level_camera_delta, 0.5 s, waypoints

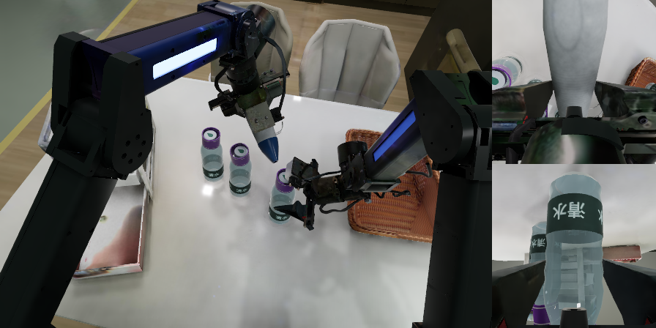R 100 607 358, -81 56 17, -21 -2 -98, 55. L 34 467 504, 24 93 26, 92 -31 25, 54. Camera 693, 2 80 60, 100 -3 0

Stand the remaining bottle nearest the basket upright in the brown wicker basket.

R494490493500452506487 L500500500500500500460
